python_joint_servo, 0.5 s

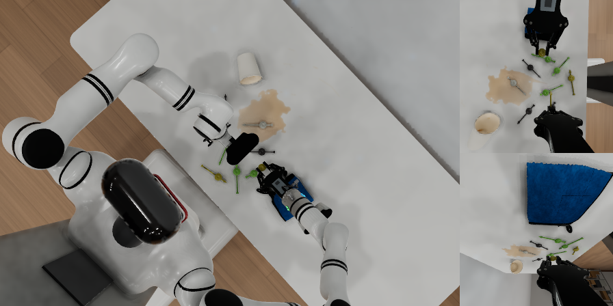R joints 31 76 22 66 153 -41 -118, 289 -118 71, 8 74 -67, -100 10 -2, 20. L joints -76 -102 156 80 -73 -67 8, 269 49 65, 0 0 -100, -100 4 0, 2. Camera 197 -74 1321, 5 5 -100, 69 -72 0
right.servo_j([0.547, 1.335, 0.385, 1.155, 2.673, -0.713, -2.066])
right.gripper.move(0.020)
left.servo_j([-1.321, -1.783, 2.721, 1.396, -1.280, -1.170, 0.139])
left.gripper.move(0.002)

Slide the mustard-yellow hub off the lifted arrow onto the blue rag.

right.servo_j([0.218, 1.231, 0.561, 0.983, 2.819, -0.902, -2.261])
right.gripper.move(0.013)
left.servo_j([-0.935, -1.418, 2.882, 1.932, -0.969, -1.084, 0.010])
left.gripper.move(0.000)
